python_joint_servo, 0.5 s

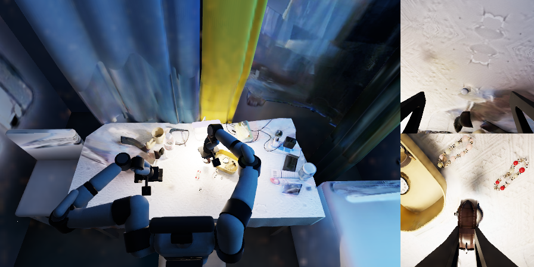R joints -73 21 -76 -62 -70 -69 -24, 464 -107 117, -1 0 -100, -39 92 1, 15. L joints -18 82 -16 -142 -21 -47 -85, 309 192 171, 0 2 -100, -4 100 2, 89. Camera -138 -41 1267, 55 -2 -83, -2 -100 1
right.servo_j([-1.271, 0.364, -1.328, -1.080, -1.228, -1.199, -0.422])
right.gripper.move(0.015)
left.servo_j([-0.311, 1.438, -0.283, -2.473, -0.365, -0.813, -1.483])
left.gripper.move(0.089)

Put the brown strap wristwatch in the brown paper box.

right.servo_j([-1.275, 0.450, -1.284, -1.042, -1.305, -1.234, -0.335])
right.gripper.move(0.000)
left.servo_j([-0.316, 1.432, -0.283, -2.464, -0.360, -0.819, -1.490])
